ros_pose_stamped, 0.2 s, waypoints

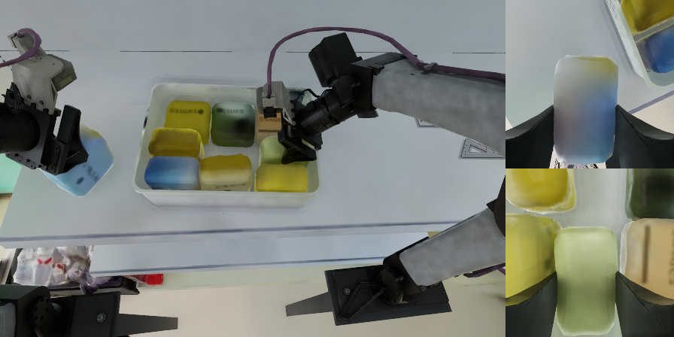R 282 -135 95, 5 65 -76, 100 -9 -2, 52. L 256 249 181, 56 -29 -77, -50 -87 -3, 53. Camera -32 -10 618, 46 -9 -88, -10 -99 5
right_pose: {position: {x: 0.2818, y: -0.1347, z: 0.0949}, orientation: {x: -0.693, y: -0.631, z: -0.252, w: 0.241}}
right_gripper: {position: 0.0521}
left_pose: {position: {x: 0.2562, y: 0.2494, z: 0.1807}, orientation: {x: 0.909, y: -0.247, z: 0.329, w: 0.072}}
left_gripper: {position: 0.0529}

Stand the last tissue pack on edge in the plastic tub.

right_pose: {position: {x: 0.2802, y: -0.1354, z: 0.0860}, orientation: {x: -0.690, y: -0.637, z: -0.246, w: 0.241}}
right_gripper: {position: 0.0402}
left_pose: {position: {x: 0.2864, y: 0.1866, z: 0.2386}, orientation: {x: 0.856, y: -0.373, z: 0.332, w: 0.132}}
left_gripper: {position: 0.0402}
